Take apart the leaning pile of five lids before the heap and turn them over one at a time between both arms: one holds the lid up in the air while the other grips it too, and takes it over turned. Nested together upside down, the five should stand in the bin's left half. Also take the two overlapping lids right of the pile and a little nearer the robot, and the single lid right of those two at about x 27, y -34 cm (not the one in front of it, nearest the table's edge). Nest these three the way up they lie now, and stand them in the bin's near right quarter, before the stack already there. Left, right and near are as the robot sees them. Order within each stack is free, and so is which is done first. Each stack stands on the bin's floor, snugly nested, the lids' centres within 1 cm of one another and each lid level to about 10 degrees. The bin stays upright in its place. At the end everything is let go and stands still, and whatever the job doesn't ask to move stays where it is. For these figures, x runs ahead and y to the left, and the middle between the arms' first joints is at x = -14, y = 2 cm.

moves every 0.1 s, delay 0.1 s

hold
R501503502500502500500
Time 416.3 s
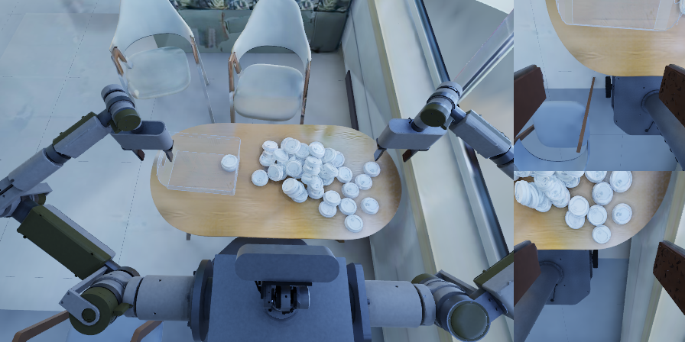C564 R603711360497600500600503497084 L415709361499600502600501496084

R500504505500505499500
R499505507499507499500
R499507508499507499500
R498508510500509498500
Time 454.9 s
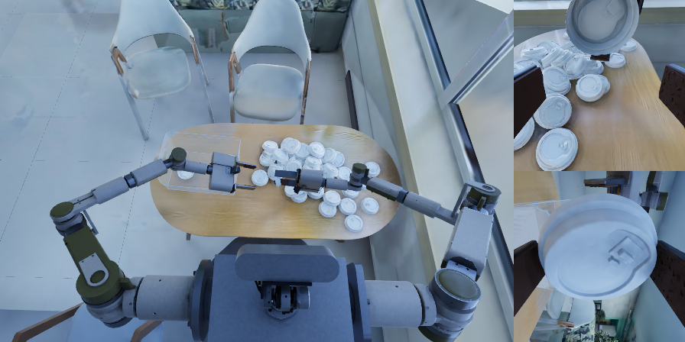C564 R514766368401503515496400497076 L493768369593537497497501400084

R496489499500505516490 L510494498
R495490498499506517490 L511492499
R496490497498506517490 L510491499
R495490498498506517490 L509491499
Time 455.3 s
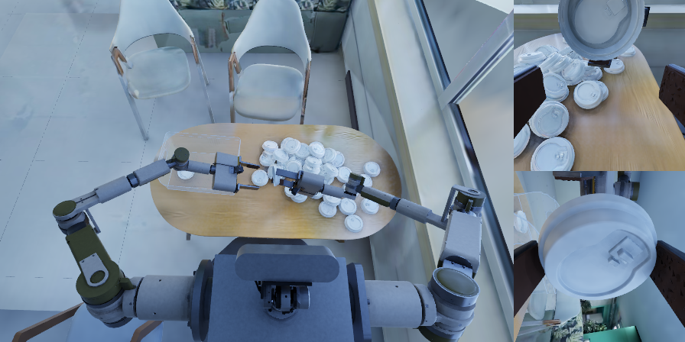C564 R512761368405480523519402496076 L497766369593536497497500400084

R495490499498506517490 L509490499
R495492499499504513490 L508490499
R495493499499503509490 L507491499
R496494499499502505490 L506493500
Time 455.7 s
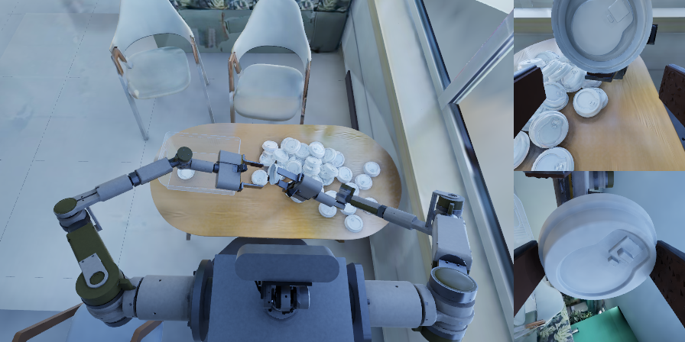C564 R511756368413460530541409495076 L501762368593536497497500400084

R497496499 L505495500
R499497500 L503496500
R500498500 L502497499
R499499500
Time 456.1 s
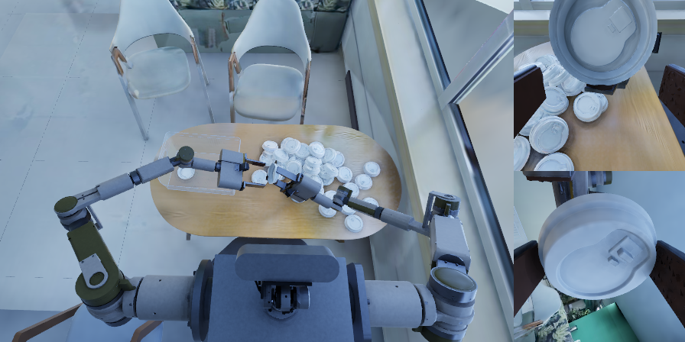C564 R510755368415458531543410495076 L502760368593536497497500400084

hold
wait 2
L505502500500499499500
L509503499
L507502498
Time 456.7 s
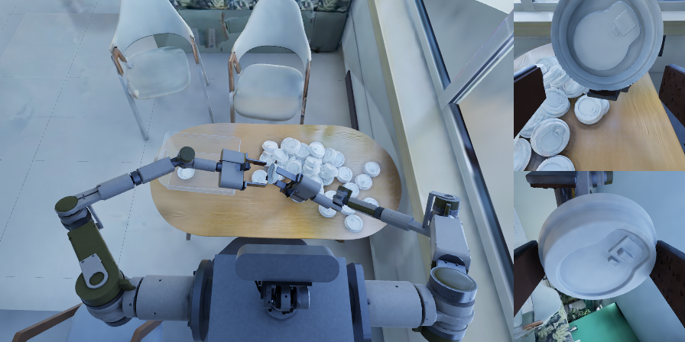C564 R510755368415458531543410495076 L505760368594535498498500400084

L506502499
L507502500
L508501499
L505501499
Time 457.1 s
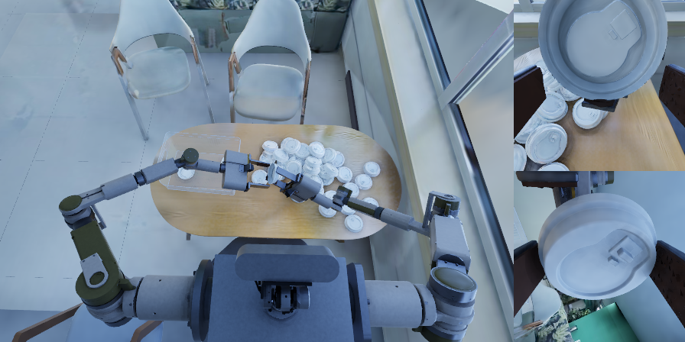C564 R510755368415458531543410495076 L507760368594535498497500400084

L505496500
L506491501
L505491499
L504491499
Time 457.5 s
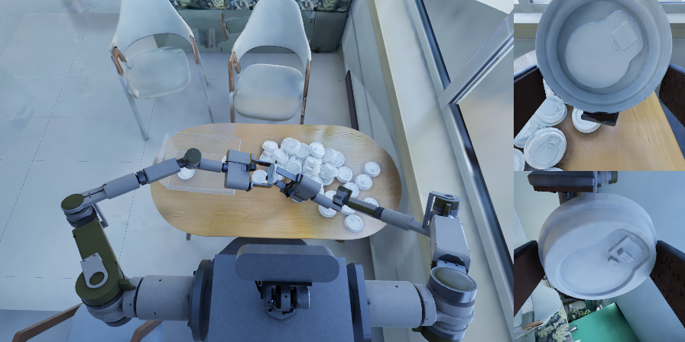C564 R510755368415458531543410495076 L509759367594535498498500400084

L503492500
L502494500
L502496500
L501497500
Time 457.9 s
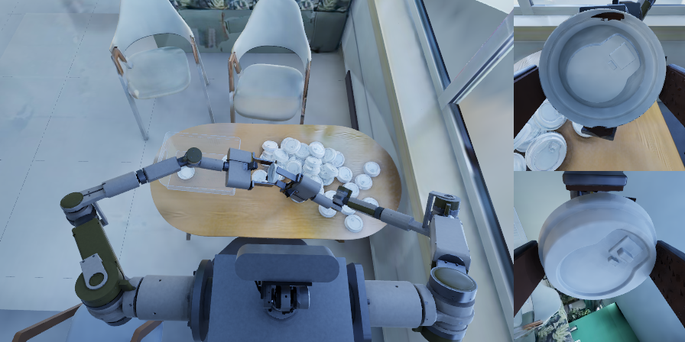C564 R510755368415458531543410495076 L510756367594535498498500400084

hold
hold
hold
hold
L500500500501500500460
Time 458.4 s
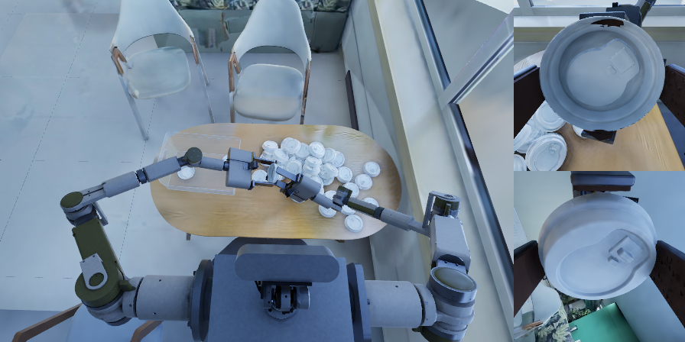C564 R510755368415458531543410495076 L511755367594535498497500400084

L500500500501500500460
L500500500500500500460
L500500500500500500460
L500500500500500500460
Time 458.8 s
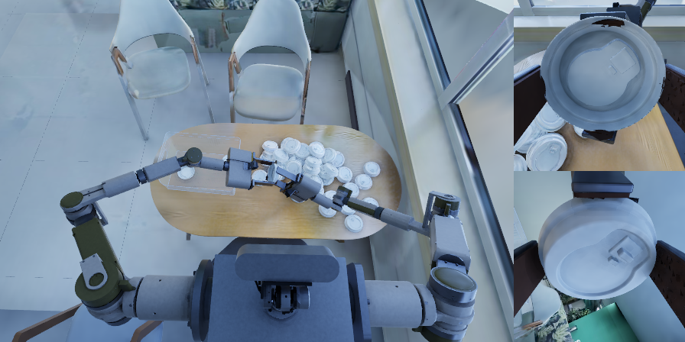C564 R510755368415458531543410495076 L511755367594535498498500400079

hold
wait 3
R500499500500500501514
R500500500500500501509
R500500500500500500505
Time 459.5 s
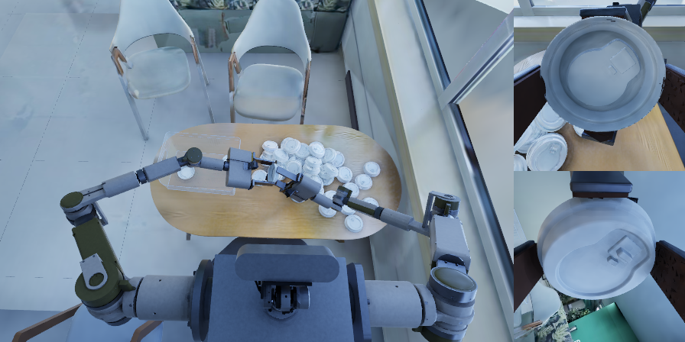C564 R509755368415457531544410495087 L511755367594535498498500400079

hold
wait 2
R502501500 L495498500
R505502500 L490497500
R507504500 L487498501
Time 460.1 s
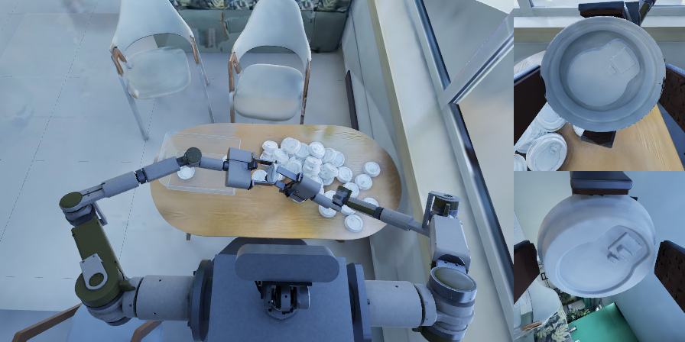C564 R510754368415457531544410495086 L509754367594535498497500400079

R508507501 L487498501
R507509501 L487500501
R506509502 L487501501
R505510502499499498500 L486502502
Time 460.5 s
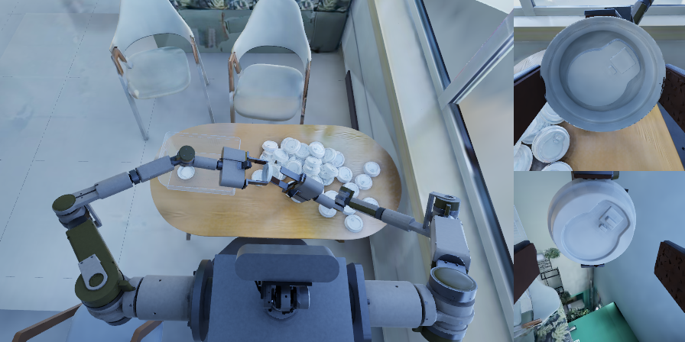C564 R513757368415457531544410495086 L504754368594535498497500400079

R505511501499498496500 L486503502500500501490
R505510501499498493500 L487504502500500503490
R505510502498497491500 L488503502500500504490
R506510502497496490500 L487503502501500505490
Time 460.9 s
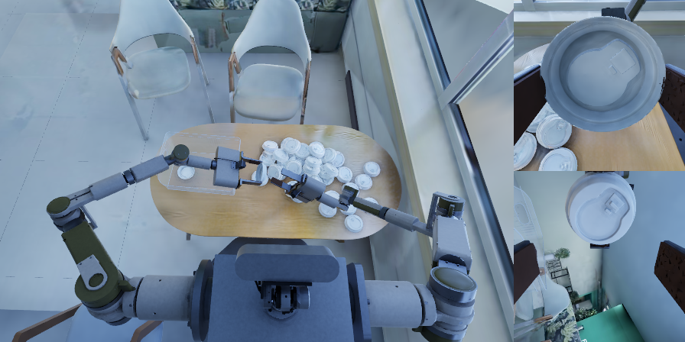C564 R515763369411465530536407499086 L499755368593537498497500400079

R506509502497496489500 L487504501501500505490
R506509502497496489500 L487504501500500506490
R506509502497496488500 L487504502500500506490
R506509502497496488500 L488503502501500505490
